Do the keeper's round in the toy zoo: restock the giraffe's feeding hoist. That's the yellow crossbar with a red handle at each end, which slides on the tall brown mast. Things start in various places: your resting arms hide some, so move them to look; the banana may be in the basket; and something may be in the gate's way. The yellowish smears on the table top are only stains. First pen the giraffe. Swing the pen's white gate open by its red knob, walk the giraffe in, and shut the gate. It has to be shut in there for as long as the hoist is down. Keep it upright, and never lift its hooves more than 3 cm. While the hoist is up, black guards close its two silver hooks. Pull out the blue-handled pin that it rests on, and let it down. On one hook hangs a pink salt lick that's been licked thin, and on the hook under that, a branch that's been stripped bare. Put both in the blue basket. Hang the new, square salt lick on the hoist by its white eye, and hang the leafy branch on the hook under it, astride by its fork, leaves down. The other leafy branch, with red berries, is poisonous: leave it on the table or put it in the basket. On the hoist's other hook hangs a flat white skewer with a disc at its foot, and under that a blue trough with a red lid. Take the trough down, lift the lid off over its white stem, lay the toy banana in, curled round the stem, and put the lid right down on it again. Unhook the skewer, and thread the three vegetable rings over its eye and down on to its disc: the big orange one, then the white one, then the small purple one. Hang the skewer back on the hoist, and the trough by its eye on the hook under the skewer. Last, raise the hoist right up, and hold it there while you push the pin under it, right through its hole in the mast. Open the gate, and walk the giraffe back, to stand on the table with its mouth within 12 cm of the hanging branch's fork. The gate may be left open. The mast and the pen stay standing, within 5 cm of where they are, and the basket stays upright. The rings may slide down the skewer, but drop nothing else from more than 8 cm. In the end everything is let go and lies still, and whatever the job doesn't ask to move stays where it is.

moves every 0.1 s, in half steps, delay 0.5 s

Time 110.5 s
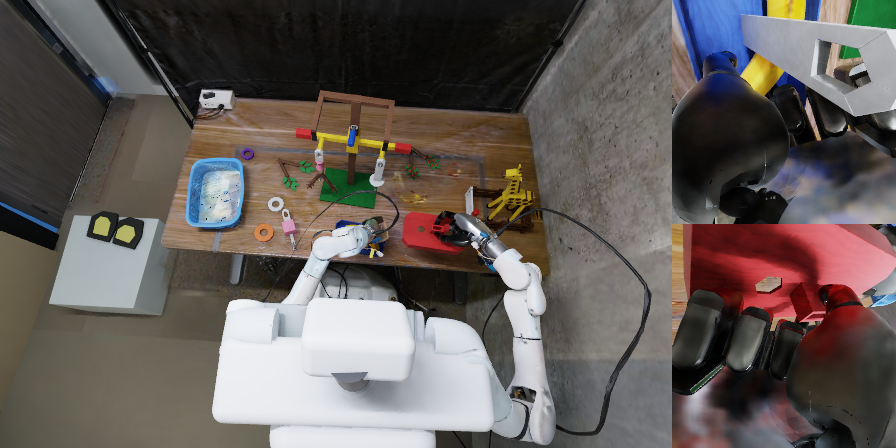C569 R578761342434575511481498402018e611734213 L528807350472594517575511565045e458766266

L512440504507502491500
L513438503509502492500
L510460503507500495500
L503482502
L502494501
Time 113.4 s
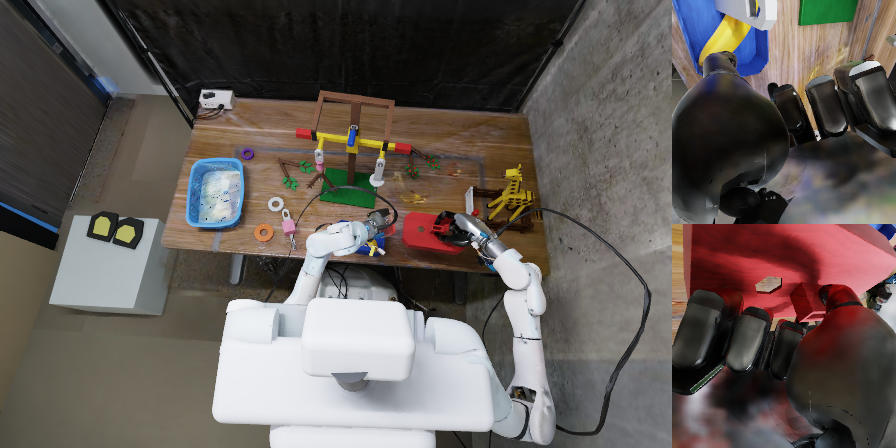C569 R578761342434575511481498402018e611734213 L533781348484596524579498561045e462765268

L432490525497480468500e429508455
L421500530495478468500
L424502529495478468500
L421508532495476468500
L423510531493478467500
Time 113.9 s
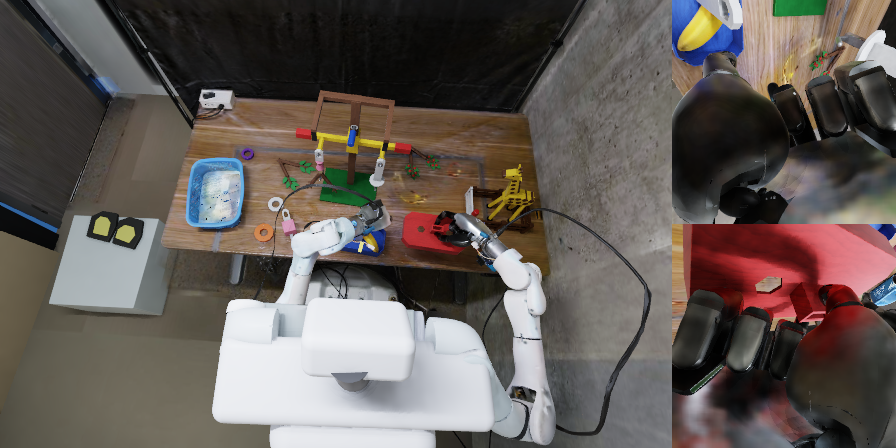C569 R578761342434575511481498402018e611734213 L529768350498596528575482564045e457765268

R469500504502502501490 L432514525492480471500
R441500507504502501490 L440514524494482478500
R419498506506500499490 L450510522494486478500
R419498506504502498490 L452510523496486476500e488496476
R417496506504502501490 L449514523496484476500e490496474
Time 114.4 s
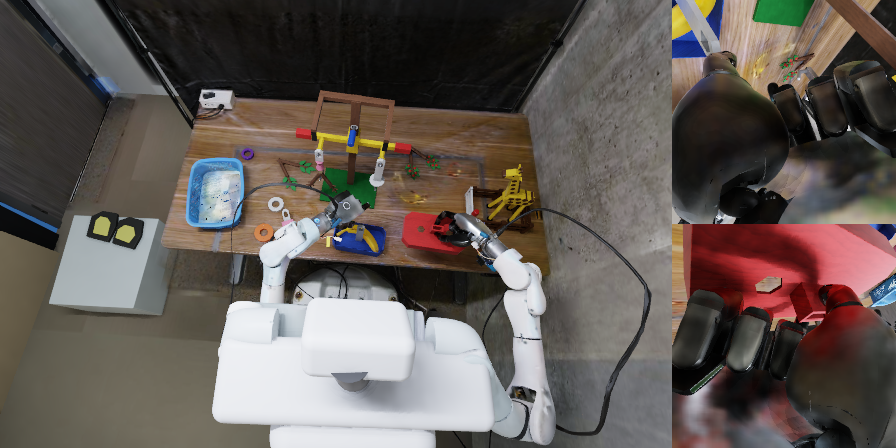C569 R578761342434575511481498402018e610735212 L514765357524593528555463575045e447766255

R417496506504500501490 L451516520494486478500
R418496507504500501490 L450514522494486478500
R417492509506500499490 L450512525496484479500
R417492509506500499490 L452512523496484479500
R415492507506500499490 L454512523496486476500
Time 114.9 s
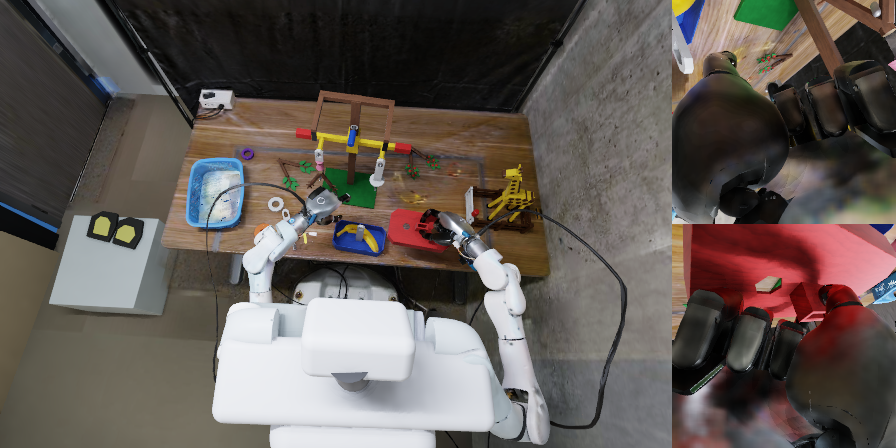C569 R565761344436575516478502402018e608736212 L502765363541586530536455582045e445765248

R415492507507500501490 L453514524496486476500
R415490507507498501490 L453514524496486476500
R415492507506500499490 L453512524496486476500
R416490510507500501490 L453512524496486476500
R411486509507498501490 L455510525496486476500
